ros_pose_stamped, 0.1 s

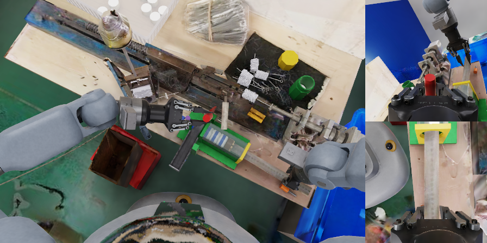R 224 -320 77, 0 0 -100, 89 -47 0, 30. L 359 -62 226, 8 -96 -27, -86 7 -51, 25. Camera 116 -6 1044, 27 2 -96, 7 -100 0
right_pose: {position: {x: 0.2241, y: -0.3197, z: 0.0773}, orientation: {x: 0.856, y: 0.517, z: -0.002, w: 0.001}}
right_gripper: {position: 0.0296}
left_pose: {position: {x: 0.3586, y: -0.0618, z: 0.2258}, orientation: {x: 0.417, y: -0.681, z: 0.538, w: 0.272}}
left_gripper: {position: 0.0254}

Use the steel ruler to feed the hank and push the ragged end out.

right_pose: {position: {x: 0.2275, y: -0.3115, z: 0.0771}, orientation: {x: 0.854, y: 0.520, z: -0.003, w: 0.001}}
right_gripper: {position: 0.0146}
left_gripper: {position: 0.0248}
